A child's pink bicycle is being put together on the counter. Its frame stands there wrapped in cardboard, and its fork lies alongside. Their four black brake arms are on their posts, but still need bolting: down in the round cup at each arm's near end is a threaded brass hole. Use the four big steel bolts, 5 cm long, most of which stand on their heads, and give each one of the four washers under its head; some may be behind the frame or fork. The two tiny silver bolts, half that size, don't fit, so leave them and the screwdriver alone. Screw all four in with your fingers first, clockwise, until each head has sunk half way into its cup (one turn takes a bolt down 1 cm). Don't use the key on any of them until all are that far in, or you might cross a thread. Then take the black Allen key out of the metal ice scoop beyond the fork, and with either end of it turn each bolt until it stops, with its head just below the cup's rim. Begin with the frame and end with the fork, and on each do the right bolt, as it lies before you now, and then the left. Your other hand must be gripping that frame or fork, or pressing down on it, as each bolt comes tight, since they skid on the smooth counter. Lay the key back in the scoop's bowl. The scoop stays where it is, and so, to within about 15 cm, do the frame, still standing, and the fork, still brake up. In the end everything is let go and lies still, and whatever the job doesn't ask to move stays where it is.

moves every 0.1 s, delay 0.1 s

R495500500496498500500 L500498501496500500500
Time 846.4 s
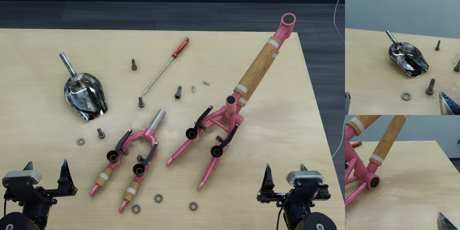C560 R575682320500514599600503499088 L423677322498509600600490502088

R491501500493496500500 L501496501492500500500
R482499499487492500490 L502491503486501501489
R475497498482489499490 L502490506480502502489
R466499497476485498485 L503491512473502502483
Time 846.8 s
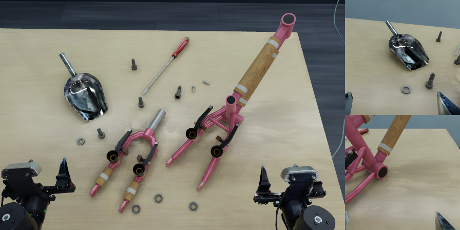C560 R568683319490531595600503510079 L424674323499527596600491504078

R462502496472483496489 L505492516468503503488
R459504494470481493483 L505497521466504503482
R458505492470481491488 L505502523466504504487
R456507489470480488483 L506510524465504503482
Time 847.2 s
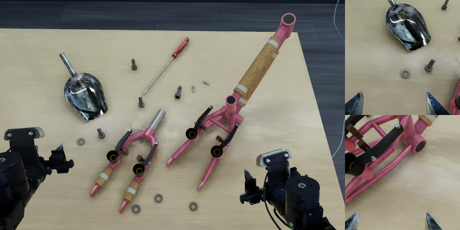C560 R552684317473565571594503533059 L425672332501565576600495503056

R455508486470480486488 L506514525465504503488
R455510482470480483486 L506520526465504504488
R455512479471479481491 L507525525465505504493
R455515473472478477495 L507534521464505504500
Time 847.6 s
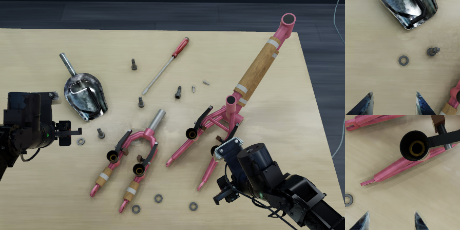C560 R533688312475591532581502558040 L428679345502592540600498500039

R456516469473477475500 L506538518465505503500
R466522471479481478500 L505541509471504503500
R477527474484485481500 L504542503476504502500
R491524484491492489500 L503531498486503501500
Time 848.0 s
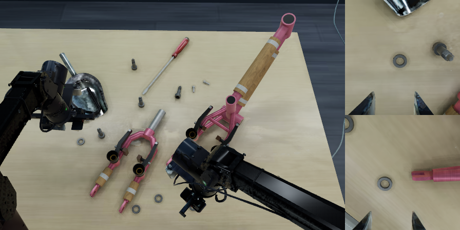C560 R518697302498600501564500577039 L430695352500600502600500495039

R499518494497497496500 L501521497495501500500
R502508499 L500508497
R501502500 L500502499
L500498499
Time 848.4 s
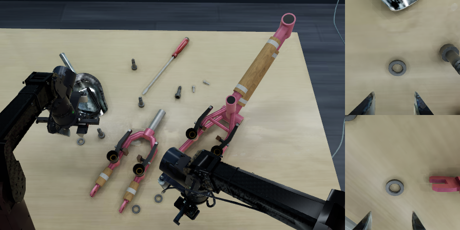C560 R517701301501600499562500578039 L430701352500600498600500495039

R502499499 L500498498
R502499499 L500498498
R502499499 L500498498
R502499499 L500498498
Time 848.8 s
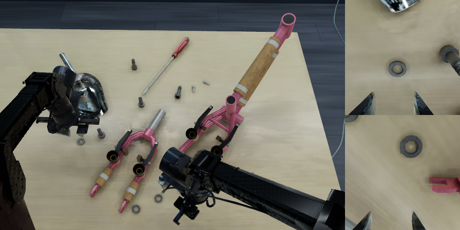C560 R517701301501600499562500579039 L430701352500600498600500495039

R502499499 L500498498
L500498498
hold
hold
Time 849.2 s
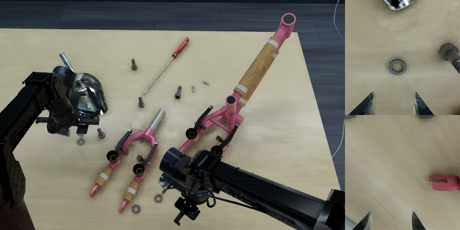C560 R518701300502600498562500579039 L430701352500600498600500495039

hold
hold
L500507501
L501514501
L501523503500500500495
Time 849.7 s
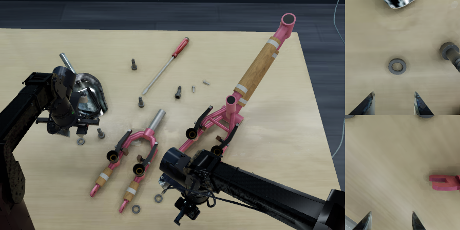C560 R518701300502600498562500579039 L430702351500600498600500494039

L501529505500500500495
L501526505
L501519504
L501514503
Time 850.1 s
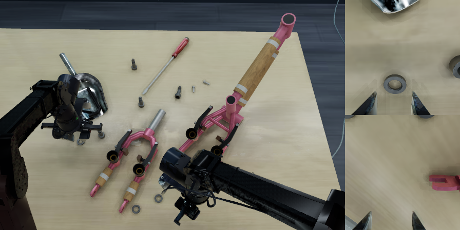C560 R518701300502600498562500579039 L430711352500600497600500494035

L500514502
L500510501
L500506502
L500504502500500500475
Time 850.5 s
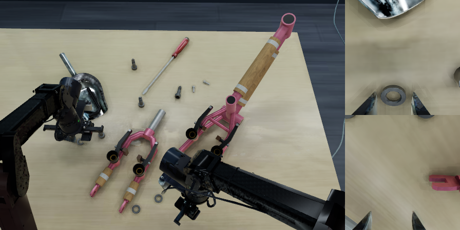C560 R518701300502600498562500579039 L430713352500600498600500494035

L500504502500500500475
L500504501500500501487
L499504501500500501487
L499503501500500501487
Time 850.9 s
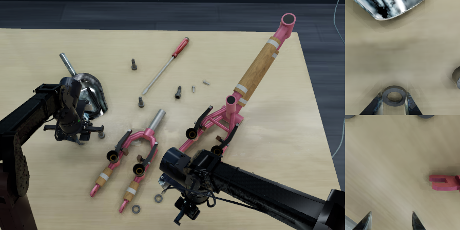C560 R518701300502600498562500579039 L430713352500600498600500494024

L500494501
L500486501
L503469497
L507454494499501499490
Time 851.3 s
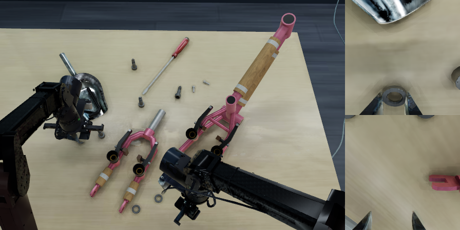C560 R518701300502600498562500579039 L430710353499600497600501493024

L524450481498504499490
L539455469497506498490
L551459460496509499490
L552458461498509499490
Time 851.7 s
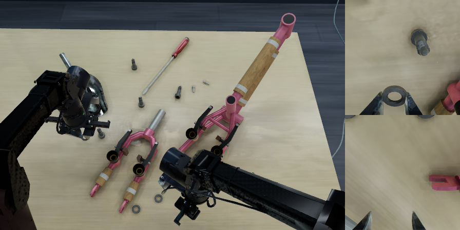C560 R518701300502600498562500579039 L443694345499600496599501484024

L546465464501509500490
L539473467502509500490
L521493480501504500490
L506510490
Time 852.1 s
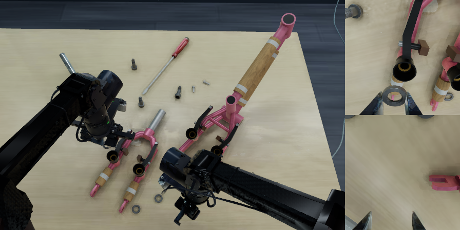C560 R518701300502600498562500579039 L460685334499600498596500471024

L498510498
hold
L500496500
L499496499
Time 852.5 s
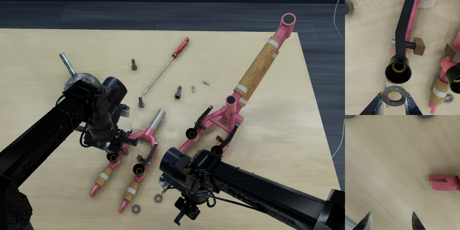C560 R518701300502600498562500579039 L459688334499600497596501472024

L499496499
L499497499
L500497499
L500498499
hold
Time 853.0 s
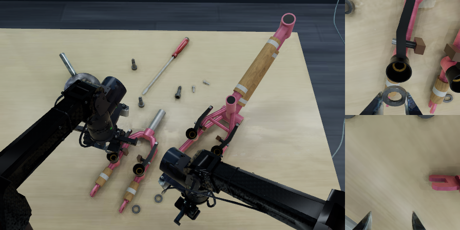C560 R518701300502600498562500579039 L459688334499600497596501473024

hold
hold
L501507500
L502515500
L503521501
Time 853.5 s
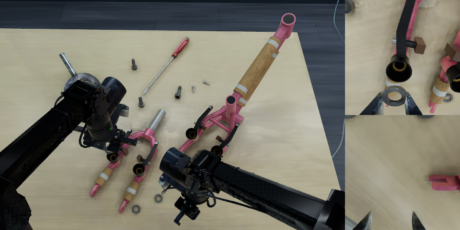C560 R518701300502600498562500579039 L459689333499600497596501473024

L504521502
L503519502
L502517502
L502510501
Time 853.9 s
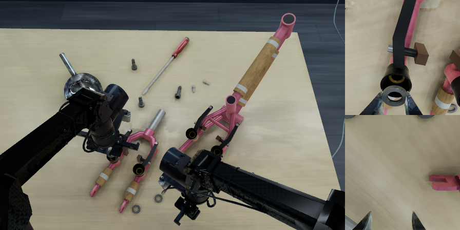C560 R518701300502600498562500579039 L459696334499600498596501473024

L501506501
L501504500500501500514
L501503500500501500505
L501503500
